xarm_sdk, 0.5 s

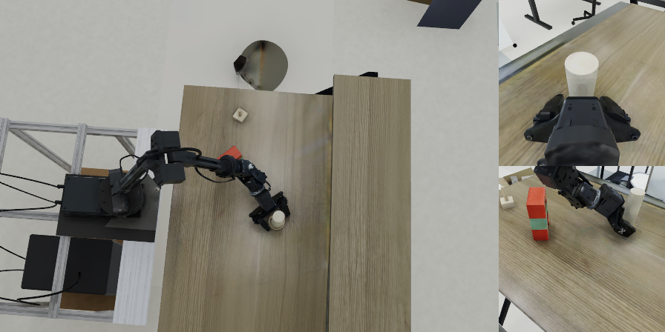R 374 -35 17, 51 -64 -57, -78 -63 1, 50. Camera 318 -226 1323, -1 24 -97, 100 5 0
arm.set_servo_cartesian([374.3, -34.5, 17.4, 179.2, -55.3, -50.3])
arm.set_gripper_position(841)

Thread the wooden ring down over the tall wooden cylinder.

arm.set_servo_cartesian([354.1, 12.9, 88.7, 180.2, -55.3, -51.5])
arm.set_gripper_position(850)
